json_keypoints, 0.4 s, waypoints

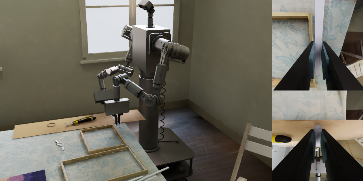R 346 3 36, 2 75 -67, -100 2 0, 9. L 349 284 63, 0 0 -100, -100 -2 0, 9. Base. Camera 778 1835 864, -32 -88 -34, -94 34 0
{"right": {"points": [344.4, -86.8, 116.2, 360.9, 2.3, 36.2, 332.1, 3.0, 36.2]}, "left": {"points": [349.6, 284.4, 182.7, 334.6, 284.3, 62.8, 364.0, 284.7, 62.7]}, "base": [0.0, 0.0, 0.000]}

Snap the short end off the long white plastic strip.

{"right": {"points": [342.4, -49.2, 134.6, 355.7, 21.3, 37.9, 335.7, 22.4, 38.0]}, "left": {"points": [376.2, 353.7, 194.5, 365.0, 352.1, 74.6, 384.6, 356.0, 74.4]}}
